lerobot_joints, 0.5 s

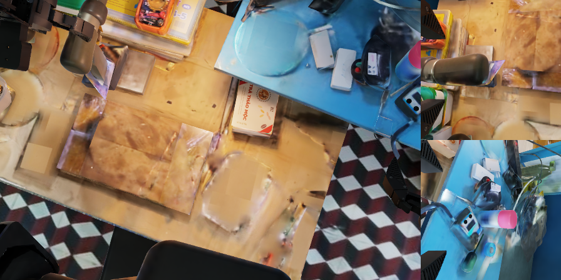R joints 28 -11 -34 -156 -5 67 42, 382 -336 296, 80 22 -56, 29 -96 3, 108. L joints 36 141 7 -88 -30 -47 -5, 451 382 282, 17 -13 -98, -2 99 -13, 88. Camera 157 12 1169, 17 4 -98, 25 -97 0
{"right_j1.pos": 27.6, "right_j2.pos": -11.2, "right_j3.pos": -33.6, "right_j4.pos": -155.7, "right_j5.pos": -5.0, "right_j6.pos": 66.8, "right_j7.pos": 42.3, "right_grip.pos": 100, "left_j1.pos": 36.3, "left_j2.pos": 141.3, "left_j3.pos": 7.0, "left_j4.pos": -87.6, "left_j5.pos": -30.0, "left_j6.pos": -46.7, "left_j7.pos": -4.7, "left_grip.pos": 82}

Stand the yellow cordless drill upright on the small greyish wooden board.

{"done": true}
